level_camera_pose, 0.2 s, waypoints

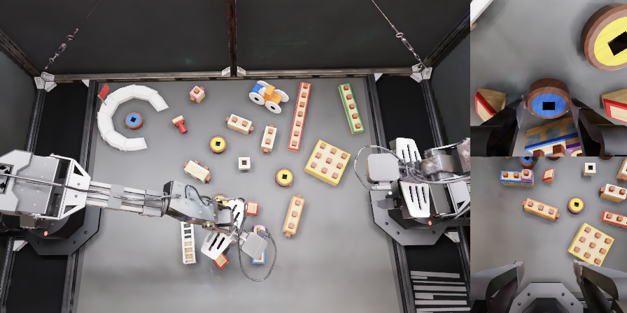R 284 691 156, -41 91 0, -3 -1 100, 56. L -13 903 80, 23 96 -13, 51 -1 86, 51. Camera 925, -1 95 31, 100 1 0
R571673289459591500497499600056 L497726270523596487551499586051

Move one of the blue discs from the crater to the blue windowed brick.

L498724270525596487551498586010
